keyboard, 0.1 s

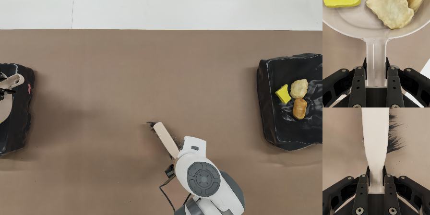R 97 783 -105, -2 100 -1, 85 3 52, 24. L -424 610 134, 22 98 4, -19 1 98, 30. Camera 856, 3 99 12, 100 -3 0

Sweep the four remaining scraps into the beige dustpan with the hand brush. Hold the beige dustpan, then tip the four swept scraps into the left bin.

R> f4 x23 L> a10 r6 s2 i1 l4 x30
